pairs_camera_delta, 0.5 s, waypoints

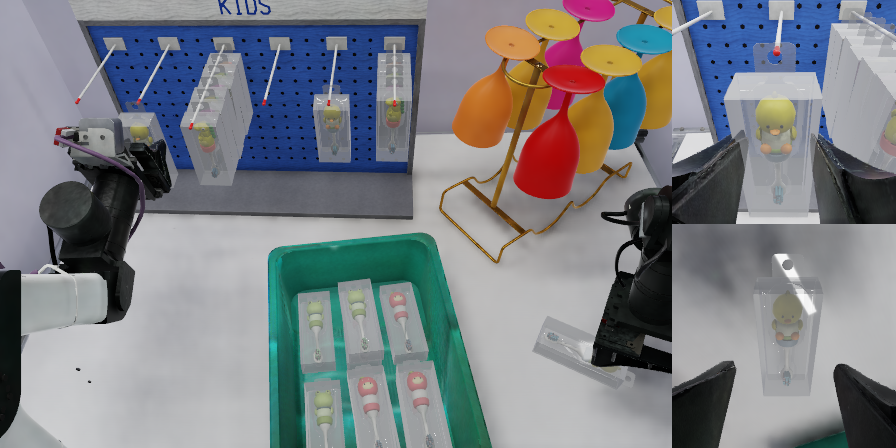R 376 155 735, 20 71 67, -52 66 -55, 71. L -280 -115 777, 5 -89 45, 100 1 -8, 48. Camera 751, -4 -65 -76

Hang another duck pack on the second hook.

R: position x=-6 y=+17 z=+26 rotation rx=+0.9 ry=+0.0 rz=-0.1 grip=+1 | L: position x=+1 y=-4 z=+4 rotation rx=-0.1 ry=+0.1 rz=-0.3 grip=-13
